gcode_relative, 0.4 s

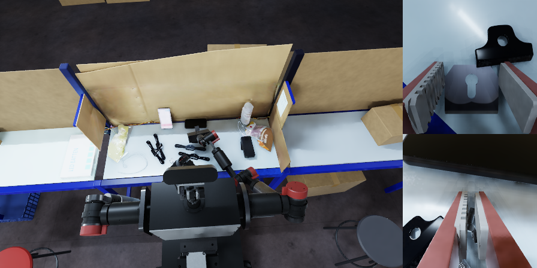R 596 -17 18, 68 11 -73, 17 -99 0, 6. L 354 131 14, 27 26 -93, 71 -71 0, 43. Camera -181 -31 1321, 50 -1 -86, -6 -100 -2

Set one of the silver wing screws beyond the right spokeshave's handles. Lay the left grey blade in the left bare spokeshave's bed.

T1 G91 G1 X-0.2 Y-0.9 Z12.3 A0.1 B-0.3 C0.0 S0.4
T2 G91 G1 X-2.6 Y-0.6 Z6.2 A-0.3 B0.1 C0.1 S39.0
